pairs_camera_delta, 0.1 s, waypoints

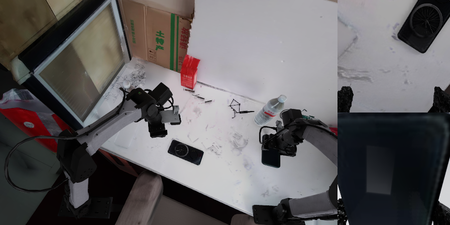R 481 176 838, -1 51 86, 96 25 -13, 80. L -31 64 782, 25 44 86, 13 87 -48, 79. Camera 871, 1 -48 -88

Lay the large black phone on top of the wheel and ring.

R: position x=-25 y=+0 z=-11 rotation rx=+1.1 ry=-4.4 rz=-7.5 grip=-6 | L: position x=-20 y=-32 z=-17 rotation rx=+2.1 ry=+2.0 rz=-11.5 grip=-6
